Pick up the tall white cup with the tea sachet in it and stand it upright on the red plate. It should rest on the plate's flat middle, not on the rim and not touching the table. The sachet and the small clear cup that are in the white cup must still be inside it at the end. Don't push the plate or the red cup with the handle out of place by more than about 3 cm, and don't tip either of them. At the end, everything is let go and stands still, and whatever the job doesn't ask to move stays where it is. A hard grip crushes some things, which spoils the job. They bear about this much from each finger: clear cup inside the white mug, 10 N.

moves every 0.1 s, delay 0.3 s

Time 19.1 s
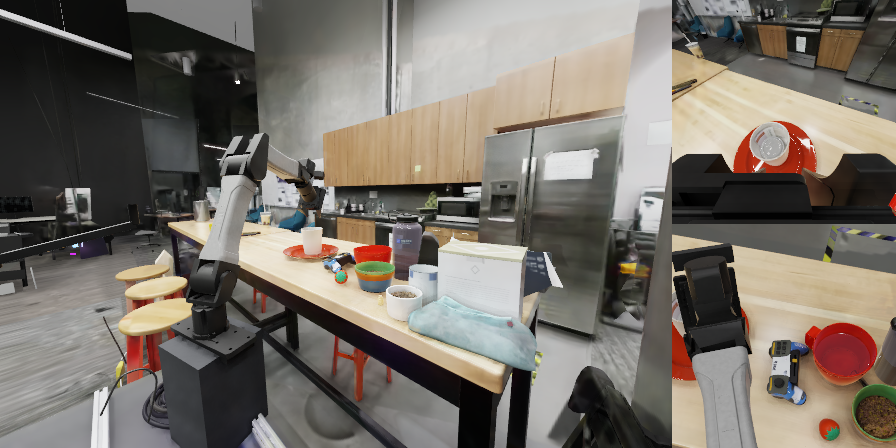C507 R475521504518552583596509474052

R500502500
R500502500
R500502500
R500502500
R500502500
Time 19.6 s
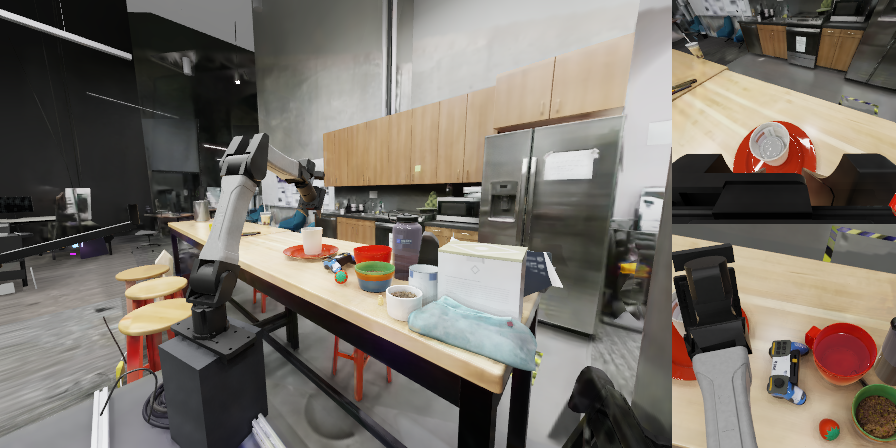C507 R475521504518552583596509474052

R500502500
hold
hold
hold
hold
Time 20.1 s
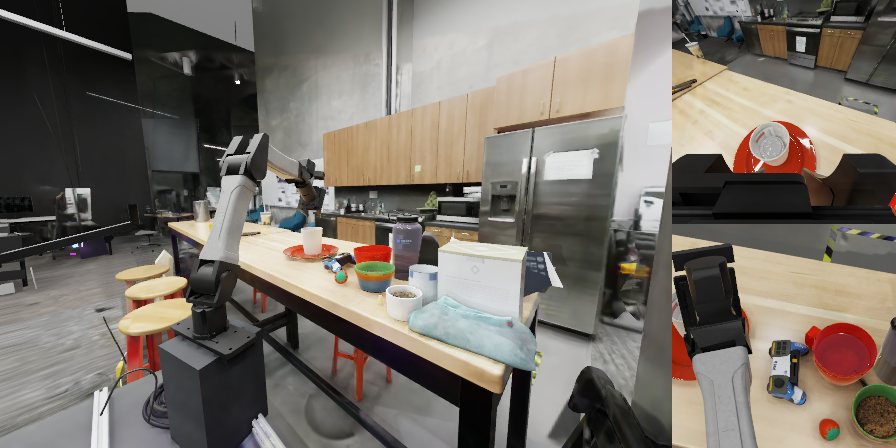C507 R475521504518552583596509474052

done
